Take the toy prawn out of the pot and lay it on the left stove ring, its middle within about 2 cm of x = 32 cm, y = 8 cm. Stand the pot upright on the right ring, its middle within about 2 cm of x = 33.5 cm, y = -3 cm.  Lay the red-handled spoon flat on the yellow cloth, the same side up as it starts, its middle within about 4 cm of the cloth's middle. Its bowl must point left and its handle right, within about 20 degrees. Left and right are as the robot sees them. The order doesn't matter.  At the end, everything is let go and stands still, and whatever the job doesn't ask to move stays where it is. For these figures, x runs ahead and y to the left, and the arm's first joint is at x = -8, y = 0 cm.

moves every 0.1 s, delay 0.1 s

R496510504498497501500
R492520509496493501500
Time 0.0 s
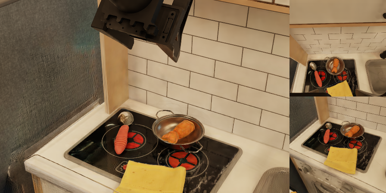C532 R502568388541566562583500445073

R485540516493488502490
R478560522489483504490
R473575525484478505488
R473576527484476505500
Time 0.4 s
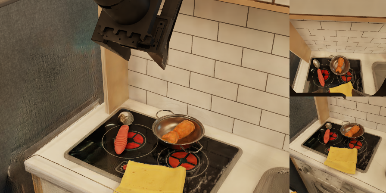C532 R497580394531572562590499456062

R475570531487476504489
R477566533489477503500
R481559533491480503491
R484553531492482502500
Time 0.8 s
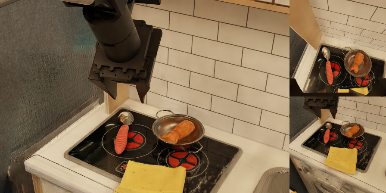C532 R491601404514582555597499477049

R489539526495486502495
R493525525498489501500
R496511518500492500500
R497505511501495500500
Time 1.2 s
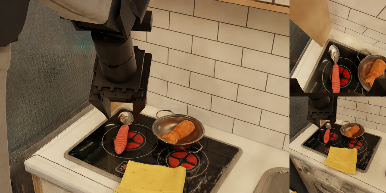C532 R489612410506585552599500488044

R496504504500496500500
R496506501
R496506500
R496506500
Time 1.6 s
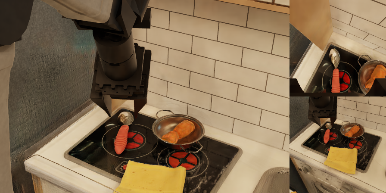C532 R489611411506584553599500490044

R496506500
R498506499
R499504499
hold
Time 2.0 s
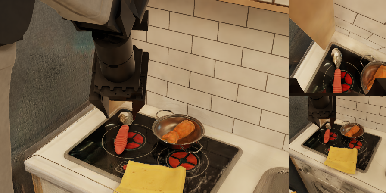C532 R488612411504585552600500491044

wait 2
R500508503501502500500
R500516507503503500500
R500523508504503500500
R499528505503504500500
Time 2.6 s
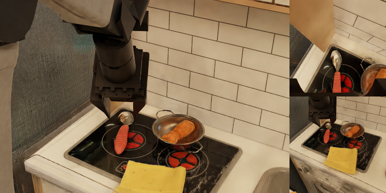C532 R488615414505584555600500492044

R500526503502503500500
R501522503502503500500
R502517502502503500500
R502514501501503500500
